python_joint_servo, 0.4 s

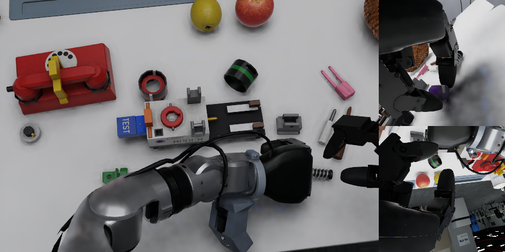R joints 30 -78 -9 -17 2 -37 -10, 195 -171 208, 10 57 -82, 66 57 48, 27, tips 4 66 127, 3 100 122, -41 42 60. L joints -54 3 -86 37 73 -9 19, 233 -130 13, 47 -8 -88, 34 93 10, 18, tips 7 -71 118, 2 -104 124, -40 -49 61. Camera 54 30 776, 34 -3 -94, -8 -100 0
right.servo_j([0.521, -1.359, -0.157, -0.289, 0.042, -0.654, -0.172])
right.gripper.move(0.027)
right.move_thumb(0.004, 0.066, 0.127)
right.move_index(0.003, 0.100, 0.122)
right.move_middle(-0.041, 0.042, 0.060)
left.servo_j([-0.939, 0.045, -1.498, 0.651, 1.271, -0.157, 0.339])
left.gripper.move(0.018)
left.move_thumb(0.007, -0.071, 0.118)
left.move_index(0.002, -0.104, 0.124)
left.move_middle(-0.040, -0.049, 0.061)

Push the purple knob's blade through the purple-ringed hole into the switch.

right.gripper.move(0.032)
right.move_thumb(0.004, 0.067, 0.127)
left.servo_j([-0.917, 0.088, -1.474, 0.583, 1.265, -0.126, 0.335])
left.gripper.move(0.000)
